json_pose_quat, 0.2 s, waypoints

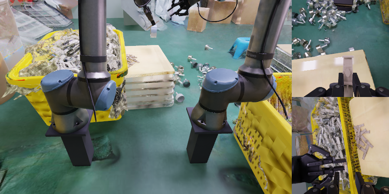R 579 -188 622, 11 81 -57, -8 -57 -82, 29. L 575 -86 561, 0 -49 -87, -100 0 0, 17. Camera -561 5 844, 80 -4 -60, -4 -100 1
{"right": {"position": [0.579, -0.188, 0.622], "rotation": [0.462, -0.885, 0.059, -0.030], "gripper": 0.029}, "left": {"position": [0.575, -0.086, 0.561], "rotation": [0.182, 0.683, -0.684, 0.179], "gripper": 0.017}}

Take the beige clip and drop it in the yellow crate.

{"right": {"position": [0.574, -0.117, 0.571], "rotation": [0.463, -0.887, -0.002, 0.003]}, "left": {"rotation": [0.182, 0.684, -0.684, 0.179], "gripper": 0.000}}
